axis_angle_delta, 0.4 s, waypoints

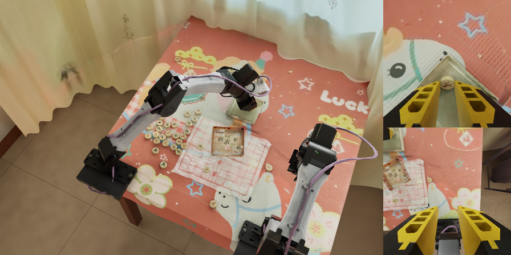R 189 -312 226, 33 -1 -94, -1 -100 0, 34. L 494 -52 31, 38 -39 -84, -72 -70 0, 24. Camera -367 -210 1223, 46 23 -85, 44 -90 0

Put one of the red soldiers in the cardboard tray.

right position: 0.0 0.0 0.0; gripper: 3.4
left position: 0.2 -0.3 0.3; rotation: -0.64 -0.63 -0.44 0.9; gripper: 1.7
